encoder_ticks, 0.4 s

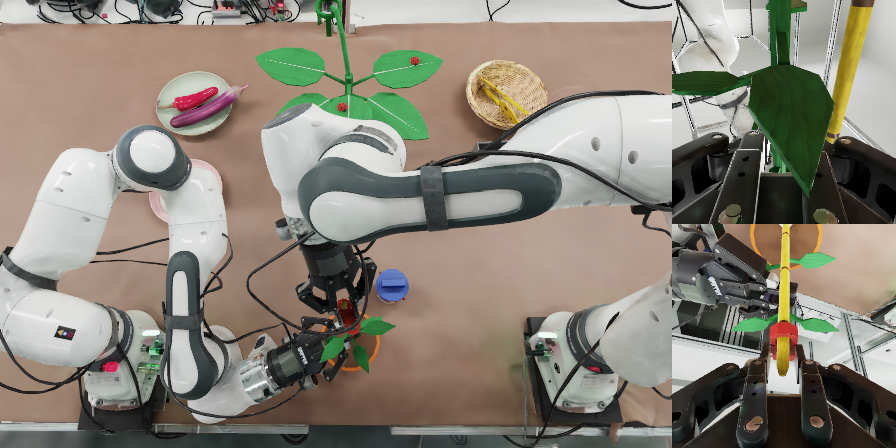R joints 33 16 45 -98 20 88 53, 16 4 346, -59 -24 -77, 40 -91 -2, 24. L joints -15 79 -56 -157 -143 67 71, 0 -5 241, 41 -88 25, 91 41 -3, 16. Camera -84 17 1053, 35 1 -94, 0 -100 -1
2420,2227,2559,934,2277,3049,2654,24,1882,2945,1414,258,423,2811,2858,16

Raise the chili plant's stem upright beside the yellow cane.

2425,2237,2557,924,2271,3065,2650,0,1882,2945,1414,258,423,2811,2858,16
